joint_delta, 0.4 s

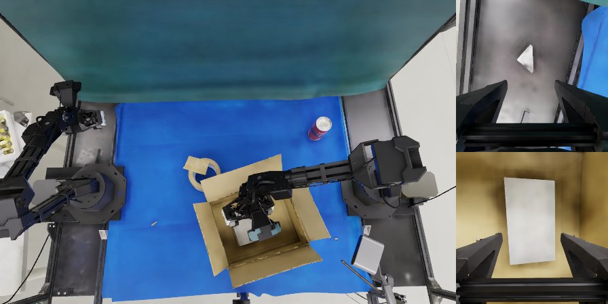R joints 3 19 10 28 57 -119, -104 -34 76, -39 8 -92, -28 94 20, 64. L joints 95 -27 60 2 38 -7, 229 491 77, 29 5 -96, 18 -98 1, 53. Camera -143 20 1006, 27 0 -96, -2 -100 0

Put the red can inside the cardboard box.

R467448480505579536501 L500500500500500500499
